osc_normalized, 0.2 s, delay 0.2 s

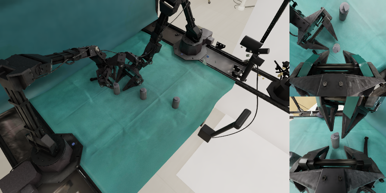R 90 36 28, 5 94 -35, 100 -5 0, 60. L 92 71 82, -22 -21 -95, -67 75 -1, 53. Camera -445 408 775, 42 -44 -80, -73 -69 0

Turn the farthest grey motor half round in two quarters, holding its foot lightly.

[0.003, 0.053, -0.006, 0.011, -0.009, 0.000, -0.62, -0.010, -0.009, -0.034, 0.000, 0.000, 0.000, -0.44]
